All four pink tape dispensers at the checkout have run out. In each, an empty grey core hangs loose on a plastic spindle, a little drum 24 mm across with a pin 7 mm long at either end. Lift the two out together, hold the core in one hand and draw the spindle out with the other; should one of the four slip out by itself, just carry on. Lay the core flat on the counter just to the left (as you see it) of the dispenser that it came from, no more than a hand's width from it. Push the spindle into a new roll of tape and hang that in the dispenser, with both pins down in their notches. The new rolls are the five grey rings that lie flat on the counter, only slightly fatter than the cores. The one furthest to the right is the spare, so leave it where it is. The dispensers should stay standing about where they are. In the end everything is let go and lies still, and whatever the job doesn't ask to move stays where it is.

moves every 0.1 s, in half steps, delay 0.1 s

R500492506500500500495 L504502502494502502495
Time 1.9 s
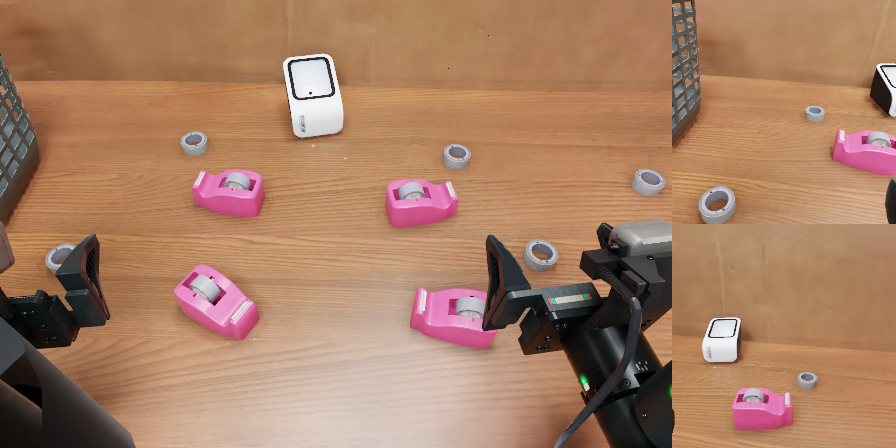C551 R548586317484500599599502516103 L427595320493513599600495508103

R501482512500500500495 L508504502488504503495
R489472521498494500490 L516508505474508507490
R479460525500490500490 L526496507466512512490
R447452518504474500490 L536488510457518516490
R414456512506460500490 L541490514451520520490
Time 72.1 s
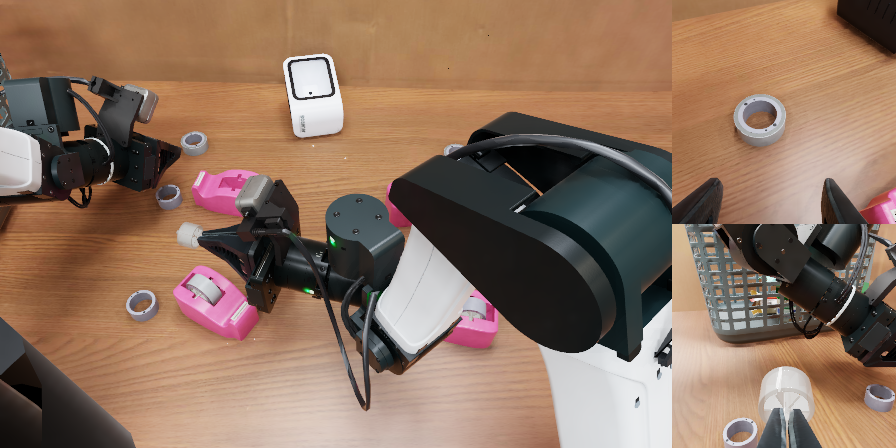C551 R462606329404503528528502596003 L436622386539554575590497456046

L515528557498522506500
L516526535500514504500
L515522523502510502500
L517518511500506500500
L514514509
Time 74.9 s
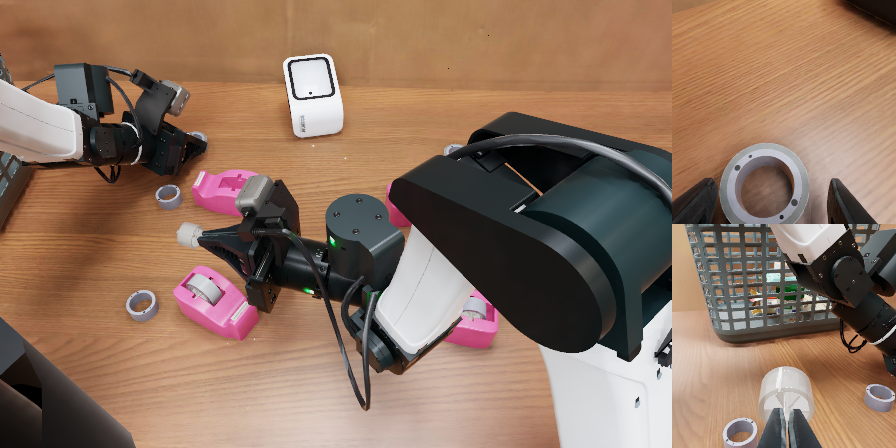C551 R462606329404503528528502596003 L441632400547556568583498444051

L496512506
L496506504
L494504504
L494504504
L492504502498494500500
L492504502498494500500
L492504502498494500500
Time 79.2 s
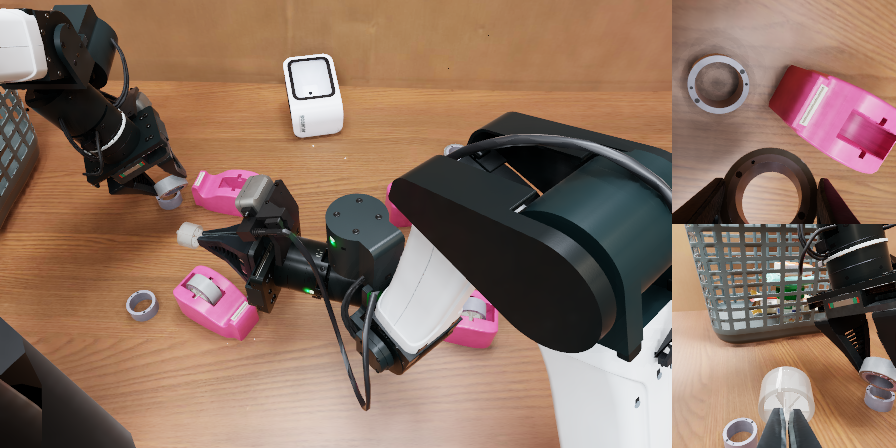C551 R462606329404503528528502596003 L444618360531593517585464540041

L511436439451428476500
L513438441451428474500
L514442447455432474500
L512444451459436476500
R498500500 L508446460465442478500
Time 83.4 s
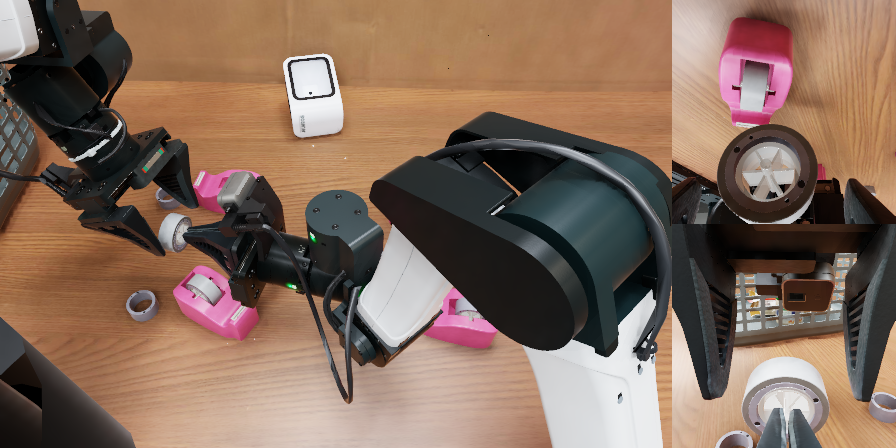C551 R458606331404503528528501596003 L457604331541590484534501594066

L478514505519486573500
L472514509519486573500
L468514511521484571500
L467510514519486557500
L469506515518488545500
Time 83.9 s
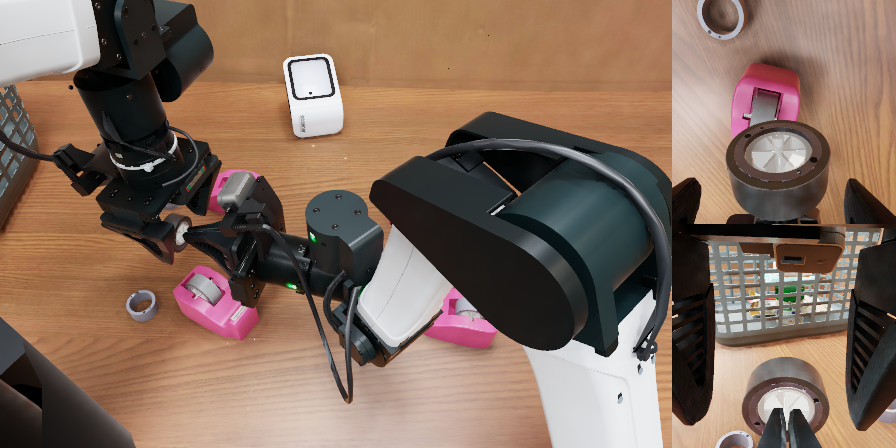C551 R458606331404503528528501596003 L459606329503600495532504595066

L471504517513490531500
L477504515509494522500
L483504513507496514500
L486504511504498510500
L490504508502498508500
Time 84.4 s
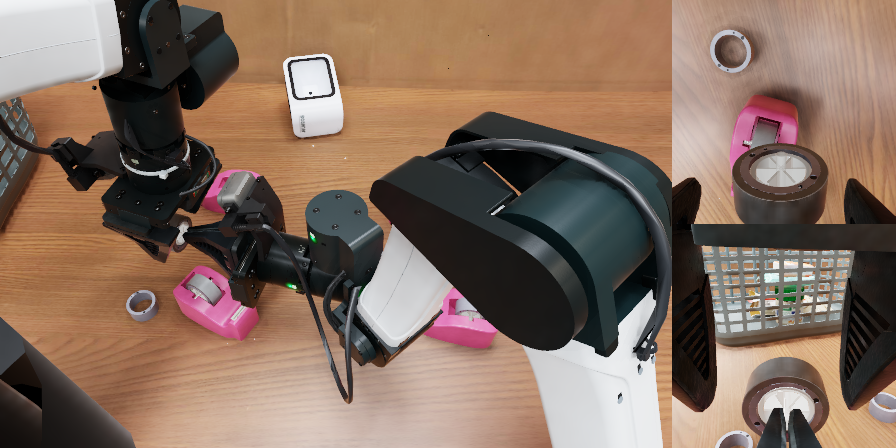C551 R458606331404503528528501596003 L456606330490599500527503596066

L490504508502500506500
L492504508
L496504506
L498506504
L500506504
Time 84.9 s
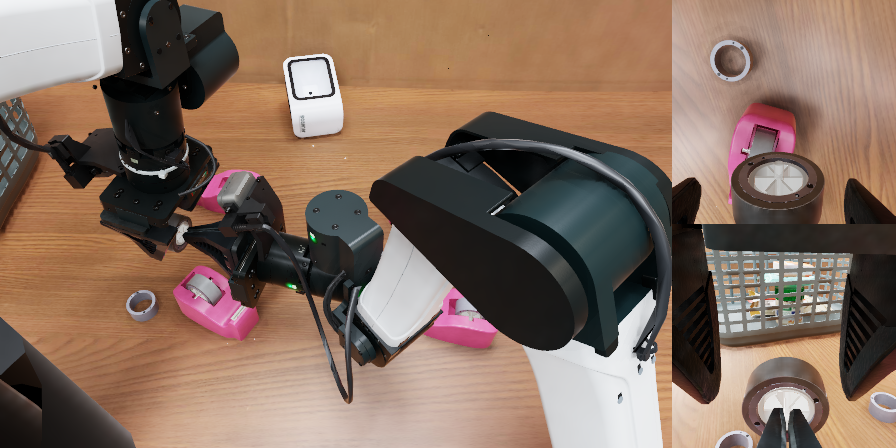C551 R458606331404503528528501596003 L455606331487599501527502596066

L500506502
L500506500
L500504500
L500504500
hold
hold
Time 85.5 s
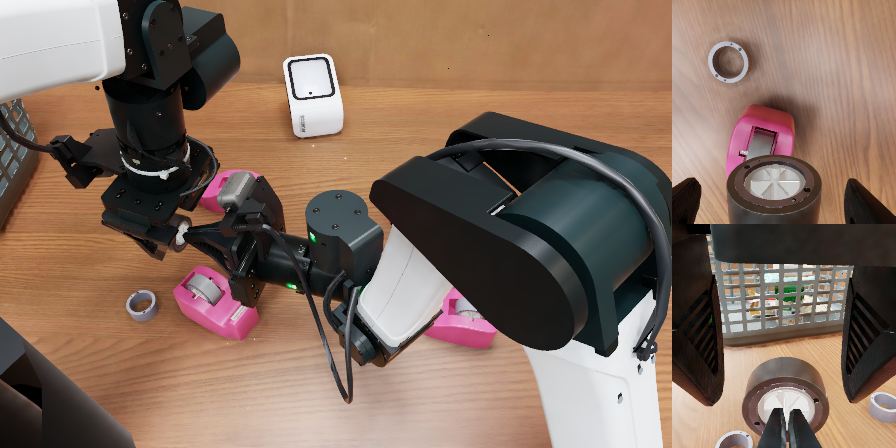C551 R458606331404503528528501596003 L455606331487599501527502596066

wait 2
L500500500500500500495
L500500500500500500495
L500500500500500500490
L500500500500500500490
L500500500500500500490
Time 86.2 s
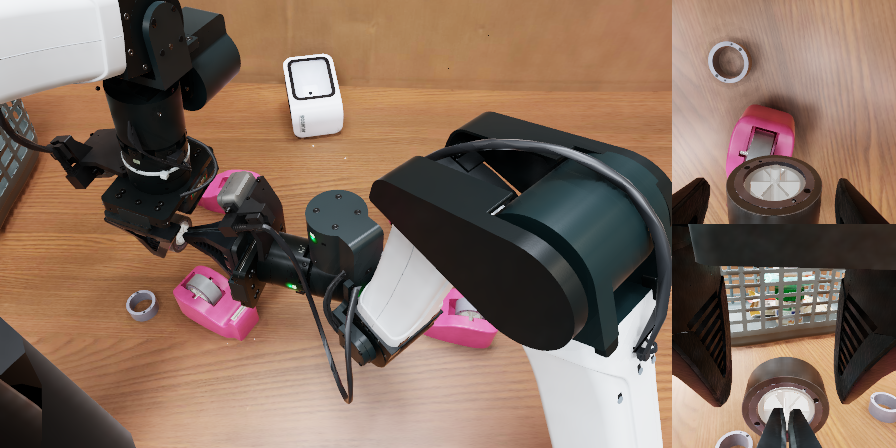C551 R458606331404503528528501596003 L455606331487599501527503596056

L500500500500500500490
L500500500500500500490
L500500500500500500490
L500500500500500500490
L500500500500500500490
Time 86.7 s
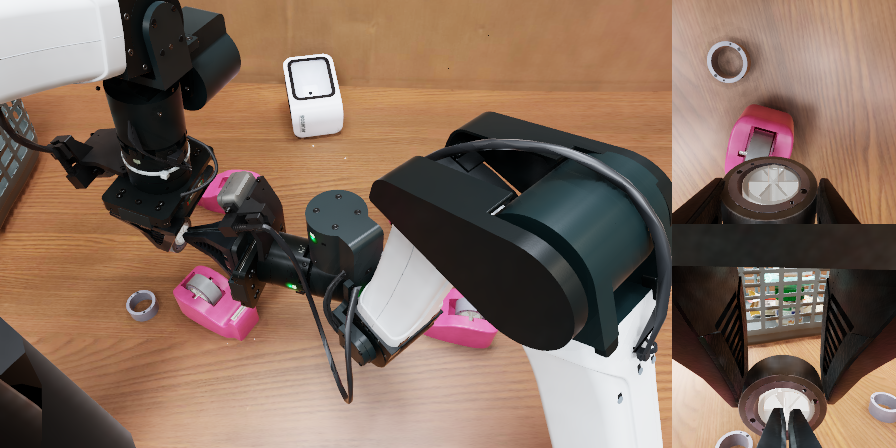C551 R458606331404503528528501596003 L455606331487599501527502596041

L500500500500500500495
L500500500500500500495
L500500500500500500495
L500500500500500500505
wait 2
R500500500500500500514
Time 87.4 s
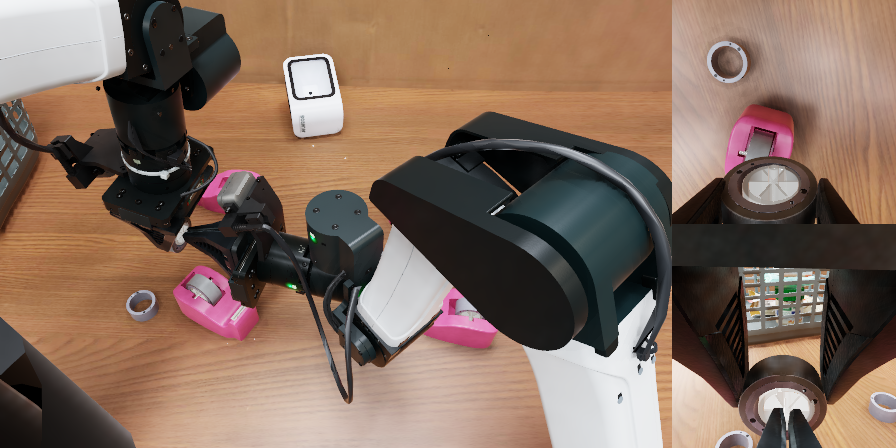C551 R458606331404503528528501596003 L455606331487599501527502596041

R500500500500500500509
hold
hold
hold
hold
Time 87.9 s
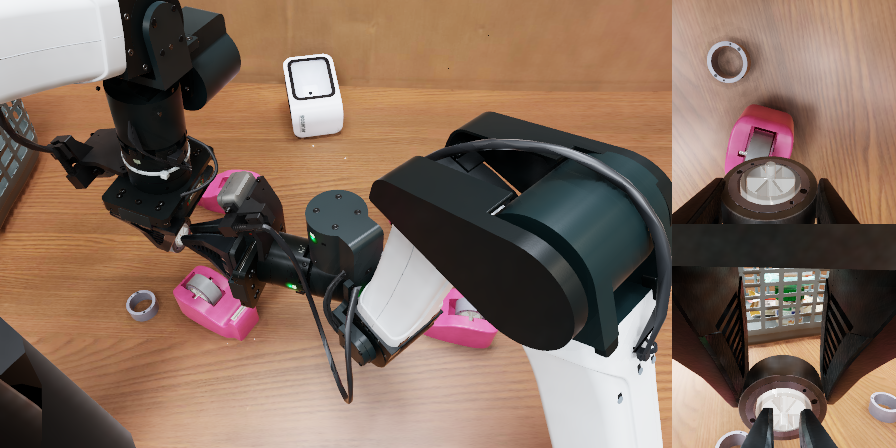C551 R458606331404503528528501596012 L455606331487599501527502596041

hold
R506500498
R514500495
R530500489
R541500482
R553494482 L502502510500512500500
R557484477504496502500 L507502522500524500500
R555480476504494504500 L512504542500546500500
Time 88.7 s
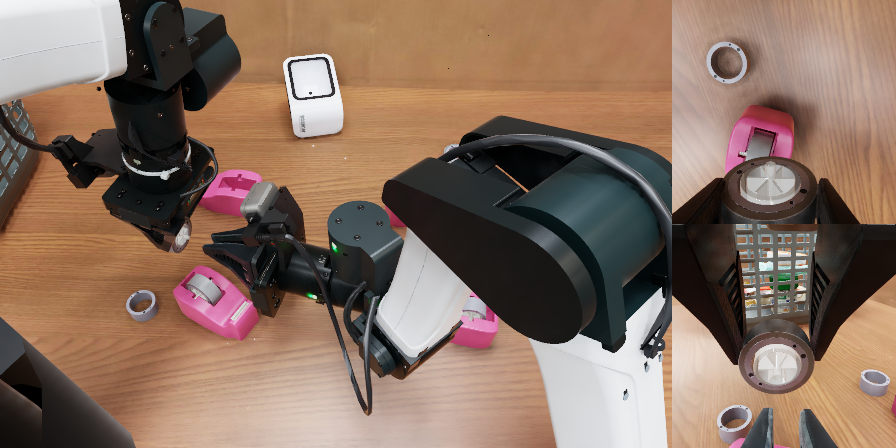C551 R465609330405505531531503595012 L455607331486599501529503596041

R551482474504492504500 L519500561502562498500
R539484474504492502500 L524496579502580496500
R529484477504492502500 L524494585502592496500
R515482479504492502500 L526498593500602496500
R507484484504494502500 L528498595500610494500
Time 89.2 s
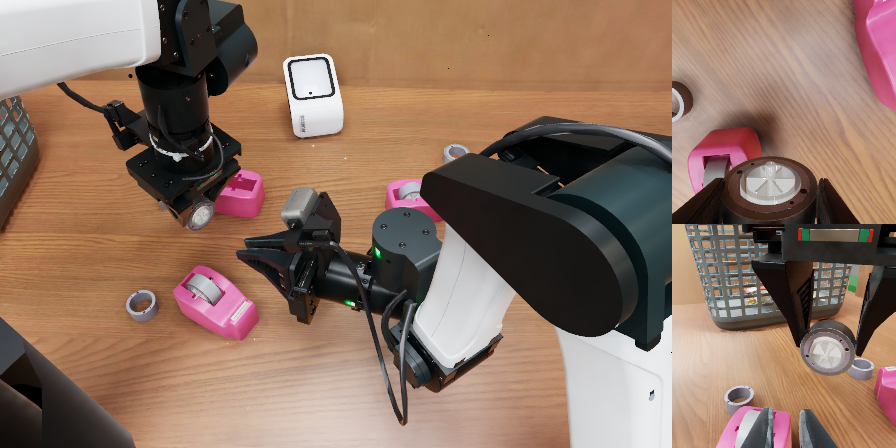C551 R473608328405504530531503595012 L459610343488599504566505575041

R503484488504494502500 L528498595500612494500
R502486490504496502500 L528498591500612494500
R502486490504496502500 L526500583500606494500
R502486490504496502500 L523504573498598496500
R502488492 L515512557498582496500
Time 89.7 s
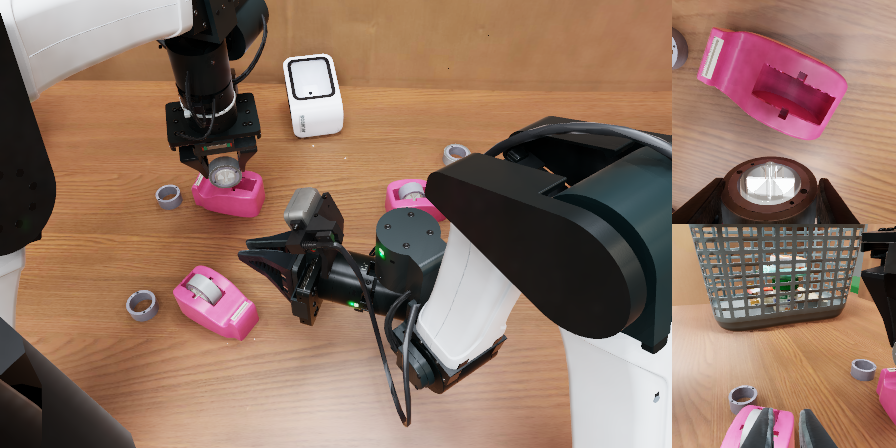C551 R474607327404503529530503596012 L464612362495600508598503519041

R502492494 L512518550500568494500
R502496498 L503518530500546494500
L501516520500528494500
L501510512502514494500
L501510512504508494500
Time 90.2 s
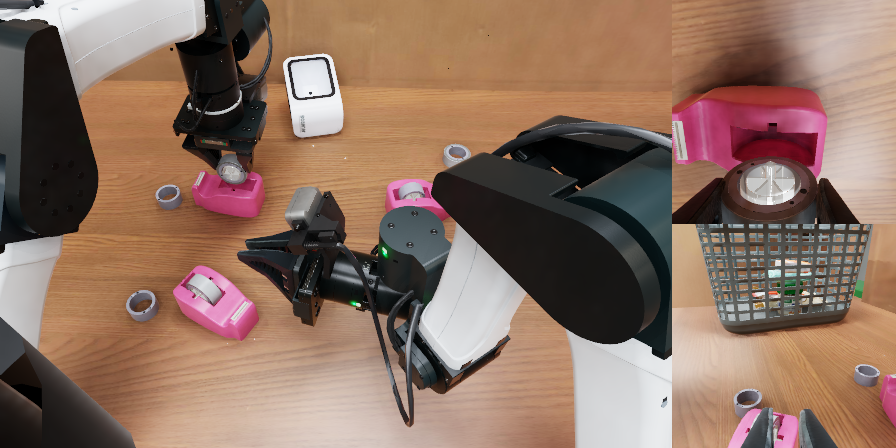C551 R474606326404503528528502596012 L464618368498600507599503485041

L500508506500504496500
L498506498
hold
hold
hold
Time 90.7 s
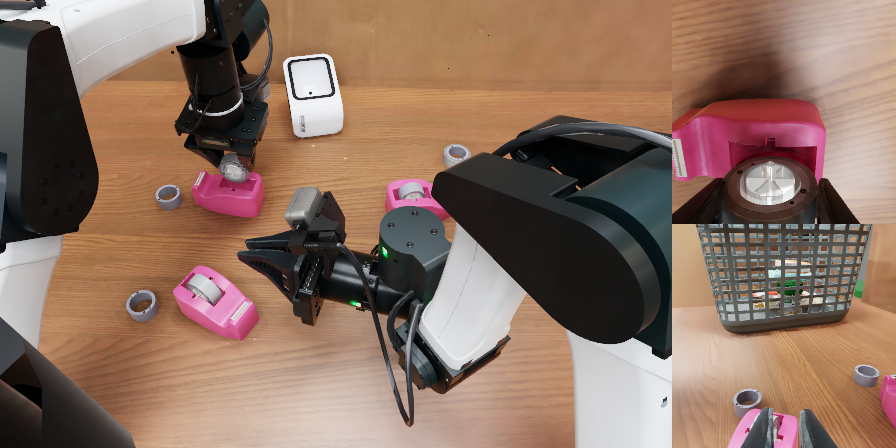C551 R474606326404503528528502596012 L464619370499600508598503483041

hold
hold
hold
hold
L502496502
L500496502
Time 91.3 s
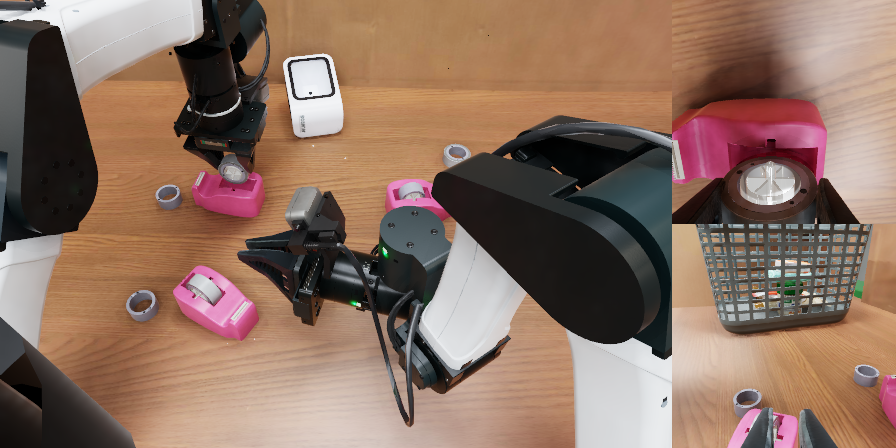C551 R474606326404503528528502596012 L464619370500600507599501483041

L500496502
L500496502
L498498502
L498500502
L496504502
L496506502
L496508500
L498510500
L498510500
L500510498
L500510498
L500510498
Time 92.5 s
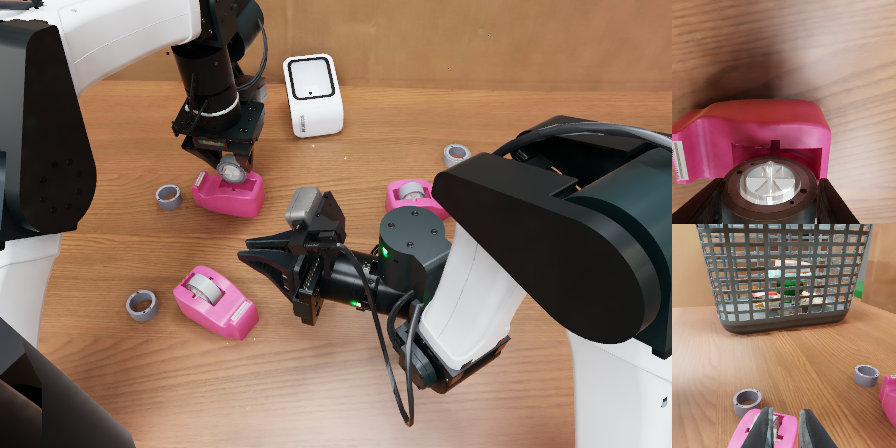C551 R474606326404503528528502596012 L464619370500600508599501483041

L498510496
L498508496
L500506496
L500504498
hold
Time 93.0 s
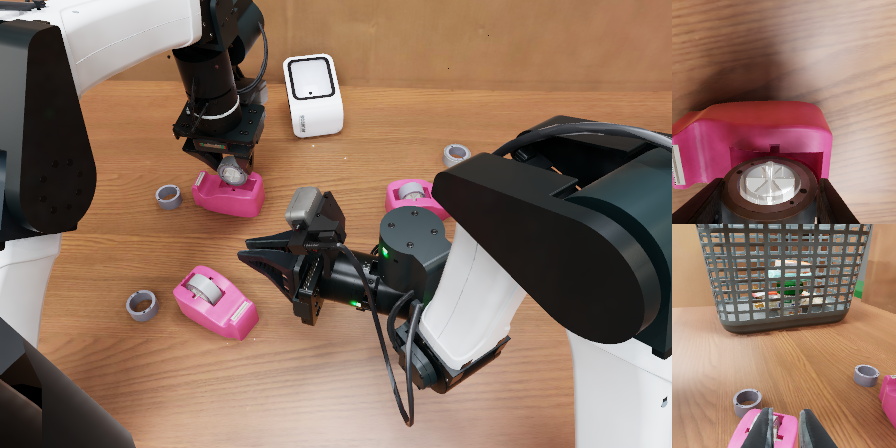C551 R474606326404503528528502596012 L464620370500600507599501483041

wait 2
L500502500
L500504500
L500508500
L500512498
L500516498
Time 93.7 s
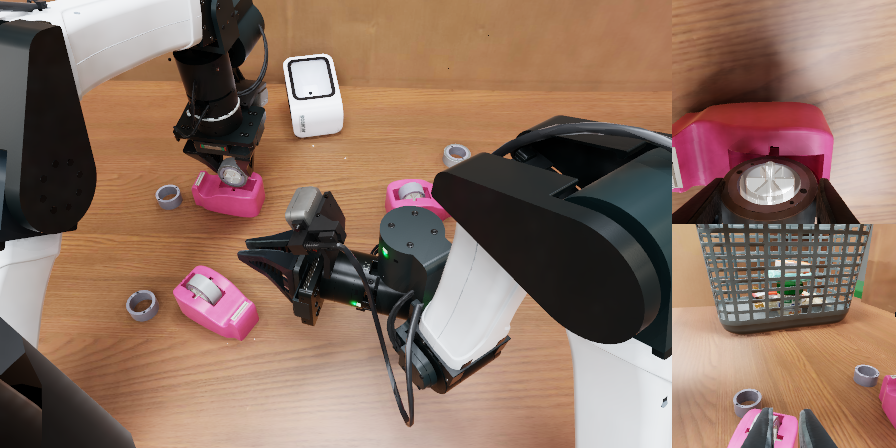C551 R474606326404502528528502596012 L464621370500600508599501483041

L498518498
L498516498
L498516498
L498514498
L498512498
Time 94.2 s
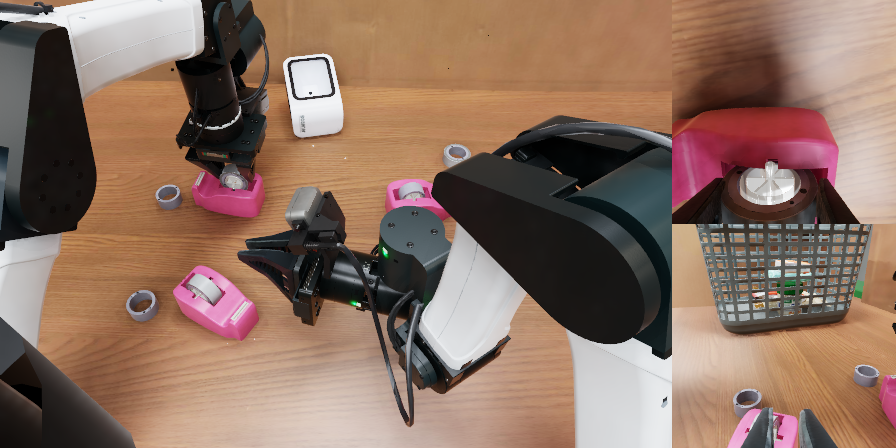C551 R474606326404502528528502596012 L464624370500600508599501483041

L498508498
L498506498
L500504500
L498504500
hold
hold
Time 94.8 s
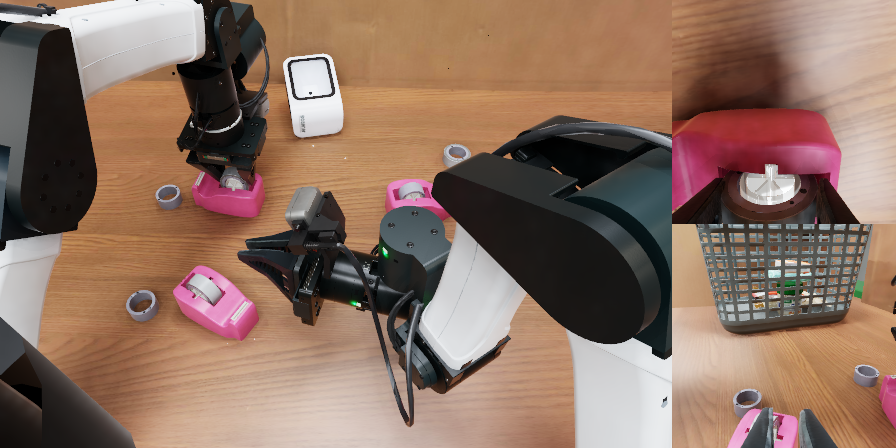C551 R474606326404502528528502596012 L464625369500600507599501483041

hold
hold
L500500500500502500514
L500500500500502500506
hold
hold
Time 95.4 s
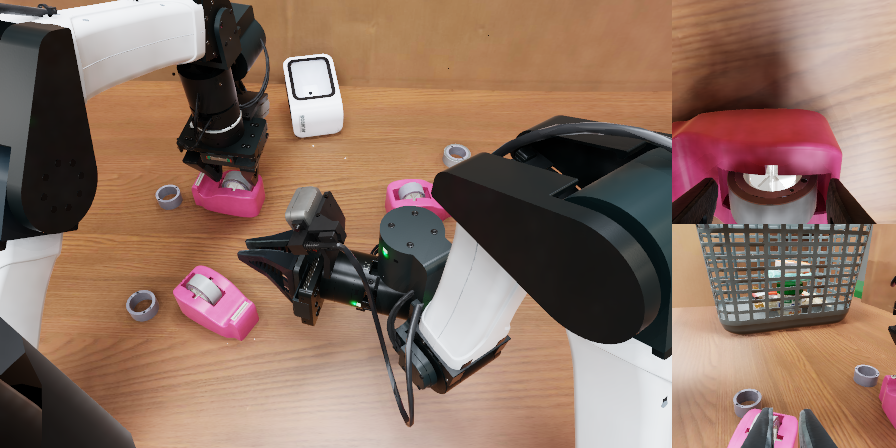C551 R474606326404502528528502596012 L463625369500600507598501482049

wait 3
L500496502
L502492506
L502488506
L502480510
L502462510
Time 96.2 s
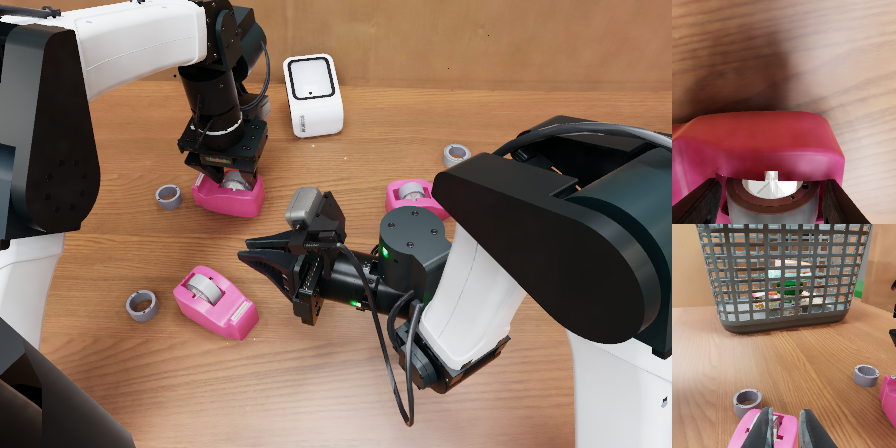C551 R474606326404502528528502596012 L463626369500600506598501482047

L502450510
L502440506506500498500
L502432506506498498500
L502432506506500498500
L504434510510498496500
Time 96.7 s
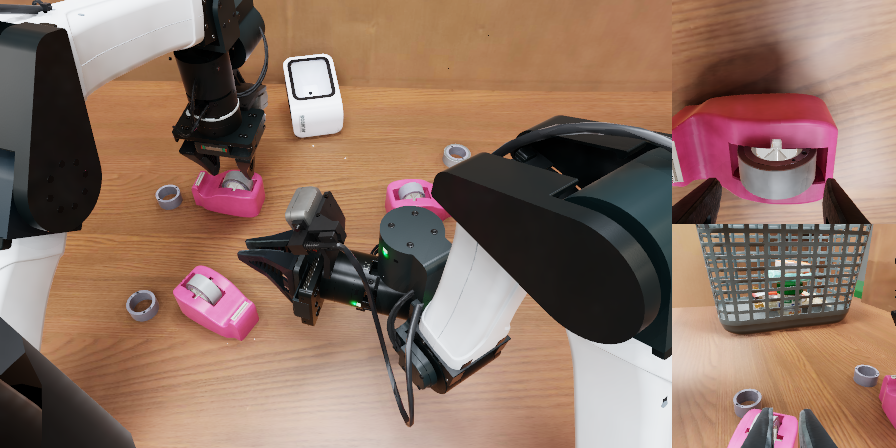C551 R474606326404502528528502596012 L463620369499600504598502482047

L504452508508498498500
L504462506506498498500
L504462508508498498500
L504468508508498498500
L504470506506498498500
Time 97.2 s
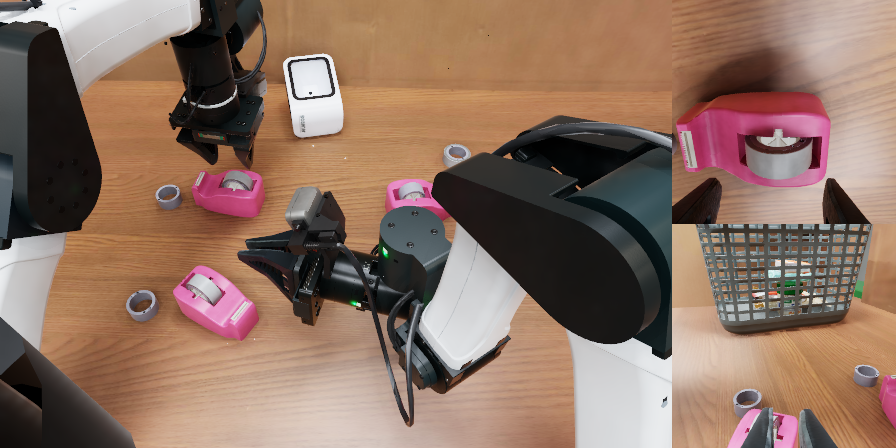C551 R474606326404502528528502596012 L463617369500600505598501482047

L504470504506500498500
L504472506506498498500
L502480504
L502482502
L502486500
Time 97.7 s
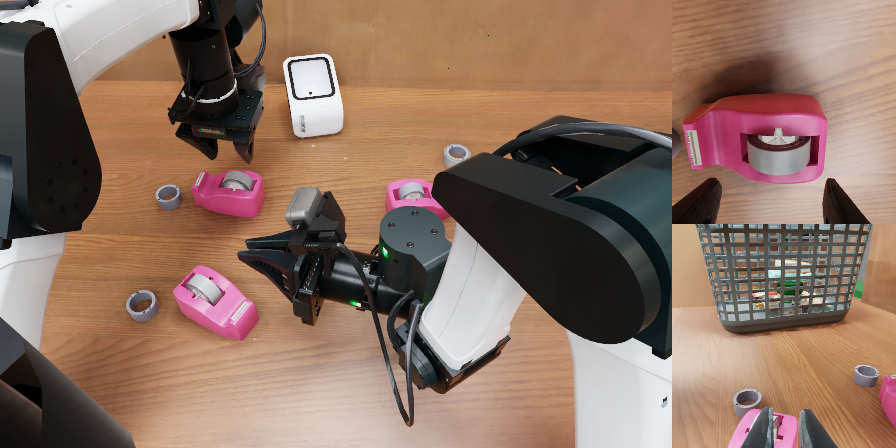C551 R474606326404502528528502596012 L463615370500600507598501482047

L502486500
L502488500
L502488500
L502492500
hold
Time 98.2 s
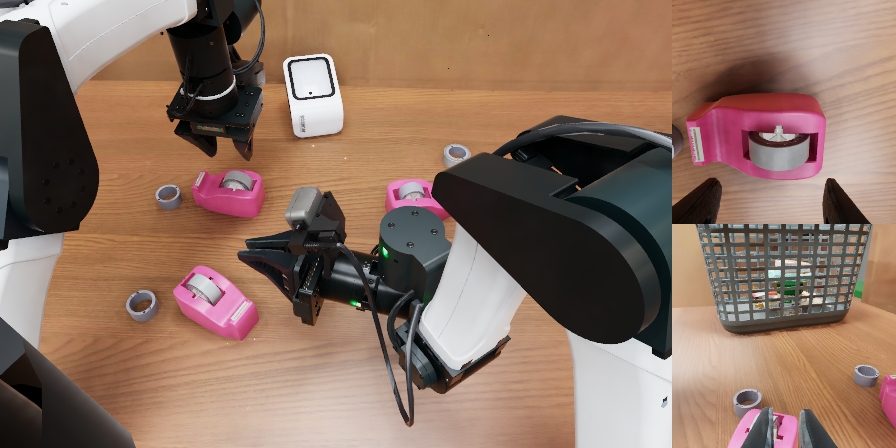C551 R474606326404502528528502596012 L463613370500600508599501483047

hold
hold
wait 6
R506502504496504496527 L500494500500502500495
R512502509492506492527 L500486500500502500495
R527502523483514485513 L506472498504504496490
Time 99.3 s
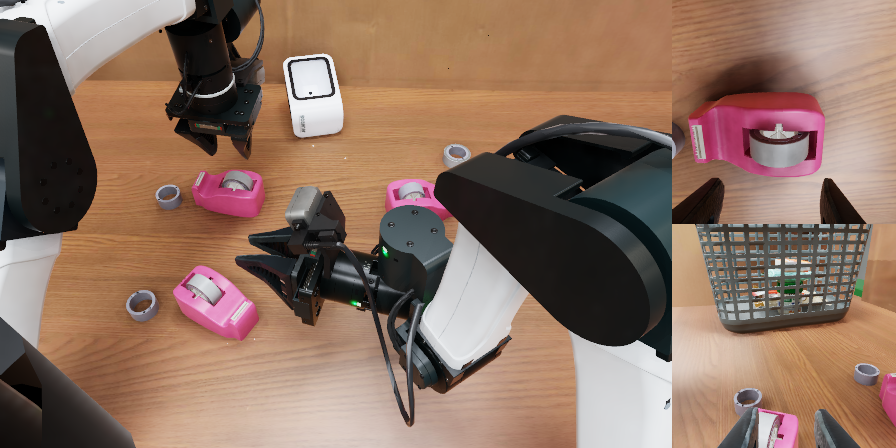C551 R474606326404504528528503596032 L463613370500600508599501483044

R538502534479522479500 L514464497510506492490
R554498548473530471500 L529468483517514485490
R563498559468536465500 L541474468523522477490
R571488577468542461500 L558490447529532471490
R570470595472544459500 L575502433532540465490
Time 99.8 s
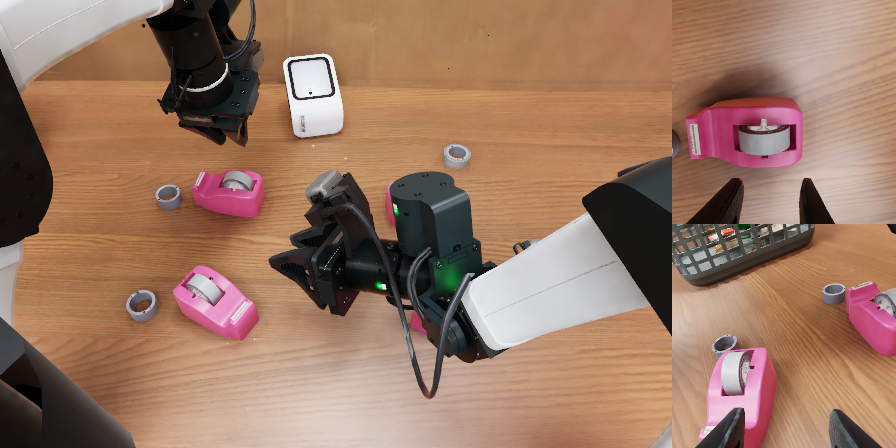C551 R485612330414537536546524585038 L467606369510597521598494479025

R577468603470548455500 L588512416536548460490
R583470604468548451500 L596514408538554456494
R587474606466550447500 L602516399542558454500
R587482610464550448500 L605518395544560452500
R587500604460548448500 L605522389544562452500
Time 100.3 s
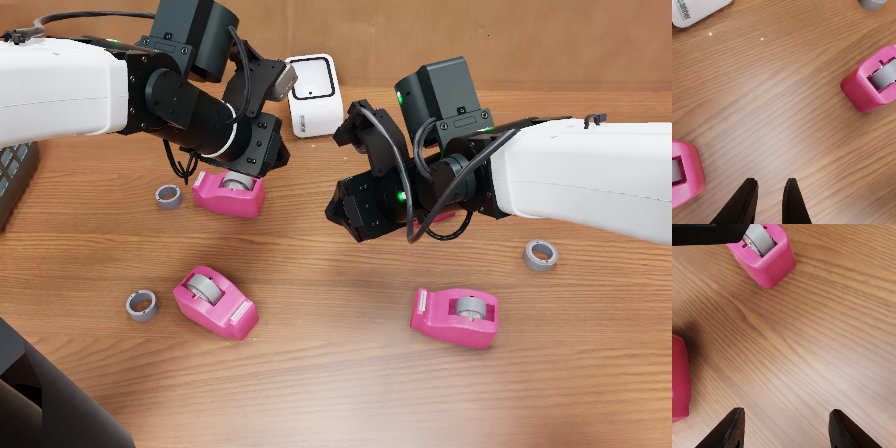C551 R503609345447576537578526557038 L485604357548574547583480447013

R588510596458548448500 L603526385544562454500
R580508591464546452500 L599528385542560456500
R572506585468542455500 L593530388538558460500
R561516571474536463500 L584540398533554467500
R553526564481532469500 L574560405525550473500
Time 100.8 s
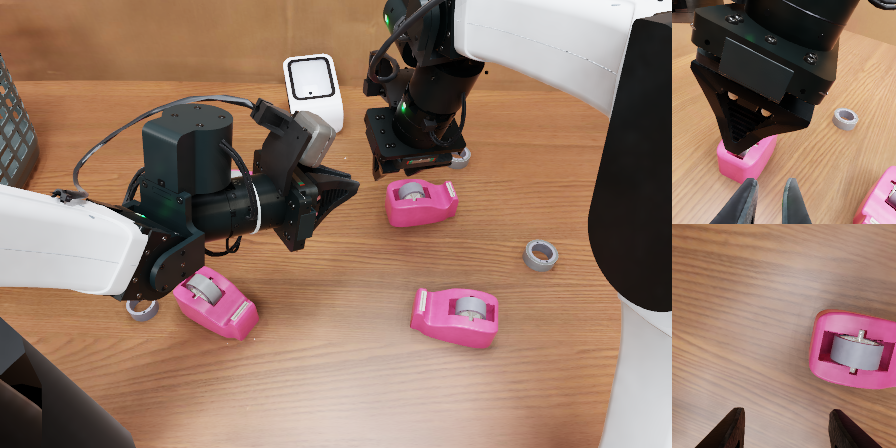C551 R518609359484597516596511526038 L507598341585524546550488414013

R540538544487522479500 L558564417515540481500
R527544531493514484500 L549558428511534485500
R517544517496508490500 L532548447504524492500
R511544514498506494500 L520546463498516498500
R509540512498504496500 L509538476494510502500
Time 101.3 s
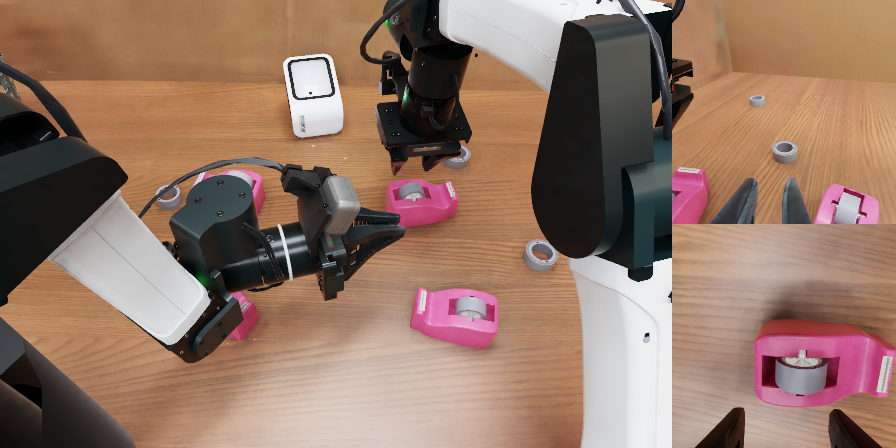C551 R524614365496599511599503516038 L518601330596501528528500404013

R510544502494504494500 L503534484494506504500
R510542496492504494500 L501530486494504504500
R508540496492504494500 L501530488494504504500
R508536496492504494500 L501530488494504504500
R506534496492504494500 L502530490494502504500
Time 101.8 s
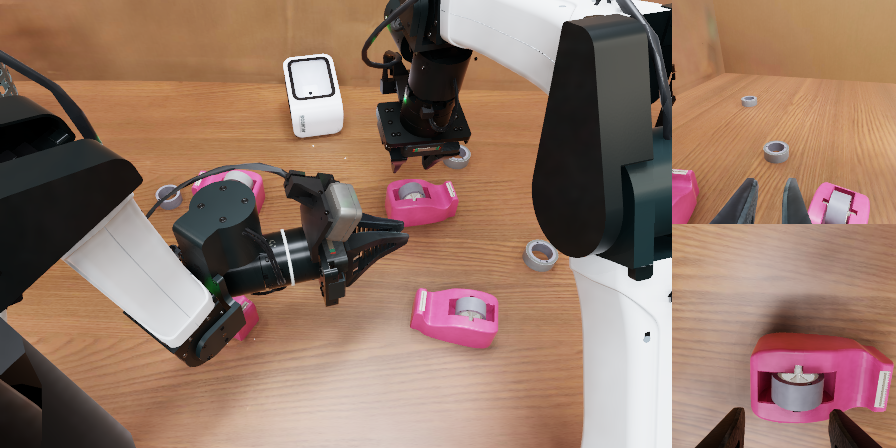C551 R525615366496599513599502515038 L519602329597500525525499403013

R506534496492502496500 L502526490494502504500
R506534496492502496500 L500516492
R504530496494502496500 L498510496
R504518498 L498506498
R502506500 L498504498
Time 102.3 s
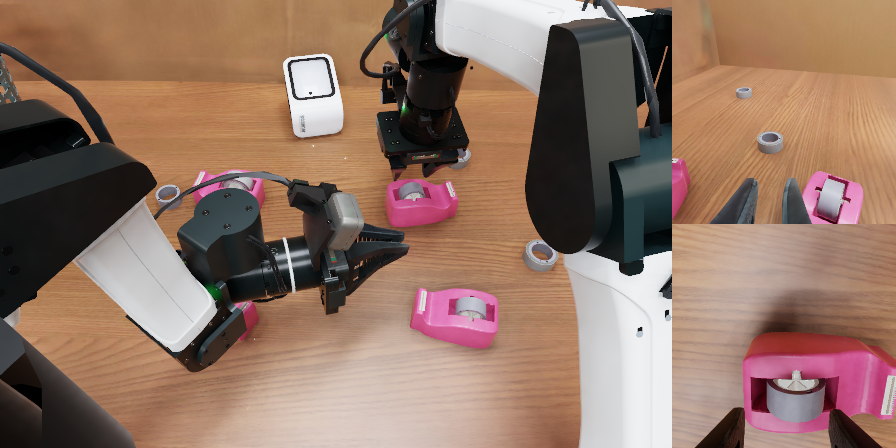C551 R525619366497599510599501514038 L519605327597502524524498403013

L500502500
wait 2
R502500500
R502500498
R506504496
R510504494
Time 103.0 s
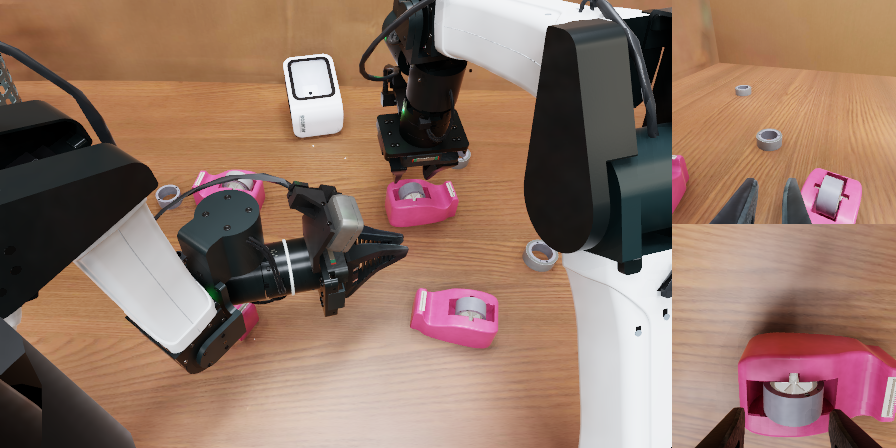C551 R526620366498600510599501514038 L519606327597503524524497403013

R510506496
R510504498
R506504498
R502506498
R500506500
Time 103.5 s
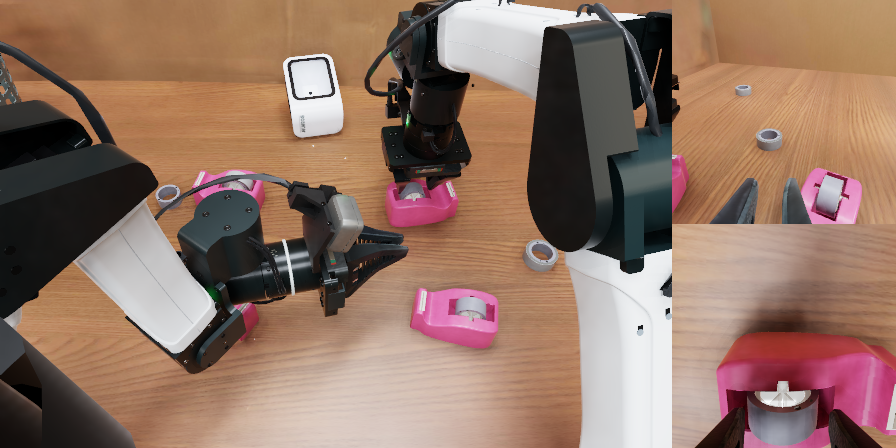C551 R527624365498600509599500513038 L519606327597503524524497403013

R500506500
R500504500
R500504500
hold
hold
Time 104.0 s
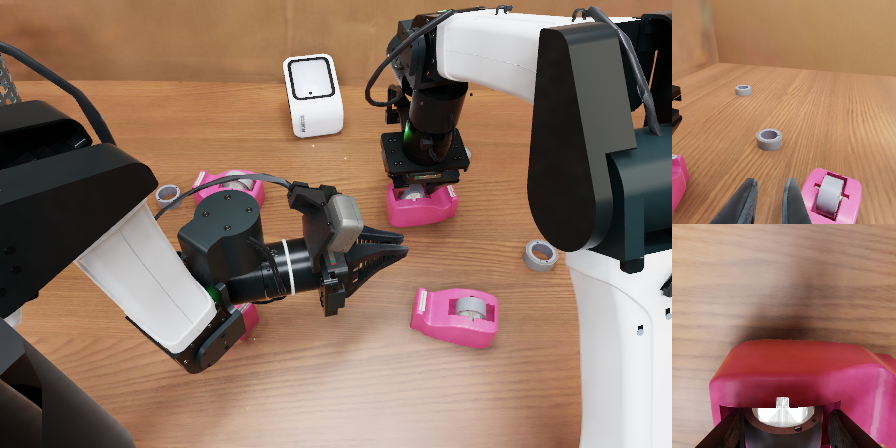C551 R527626365498600510599501513038 L519606327597503524524497403013

hold
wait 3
R500498500500498500495
R500498500500498500495
R500498500500500500490
R500498500500500500490
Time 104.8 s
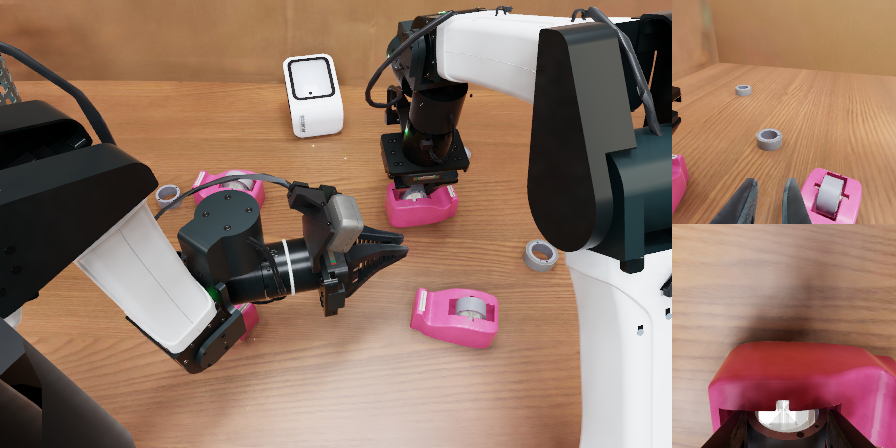C551 R527627365498599510599501513035 L519606327597503524524497403013

R500498500500500500490
R500498500500500500495
R500498500500500500495
R498494504500500500495
R498490506500500500505
